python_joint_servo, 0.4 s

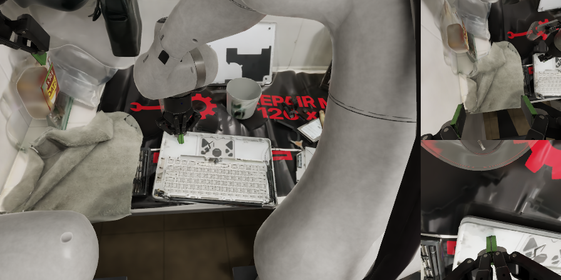R joints 12 22 11 -130 -4 142 13, 443 -14 29, -17 -4 -99, 25 -97 -1, 2. L joints 4 -62 5 -162 1 125 10, 345 269 371, 43 -1 -90, -2 -100 0, 87. Camera -125 -5 694, 64 -11 -76, -10 -99 6
right.servo_j([0.217, 0.377, 0.199, -2.273, -0.066, 2.474, 0.229])
right.gripper.move(0.002)
left.servo_j([0.075, -1.078, 0.095, -2.820, 0.025, 2.186, 0.172])
left.gripper.move(0.087)

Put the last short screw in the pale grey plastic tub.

right.servo_j([0.216, 0.312, 0.203, -2.274, -0.054, 2.411, 0.223])
right.gripper.move(0.000)
